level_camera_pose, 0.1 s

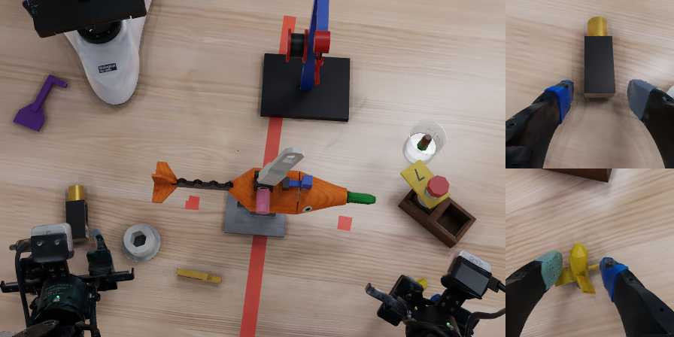R 219 870 120, 13 84 53, 88 16 -46, 36. L -241 890 196, -9 58 81, 99 0 11, 47. Camera 910, 0 95 32, 100 0 0
R555718280513584553588516454036 L440723299491558581599500511047

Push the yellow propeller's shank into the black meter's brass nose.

R555719282512583554588516455037 L439724300490558581599500512048
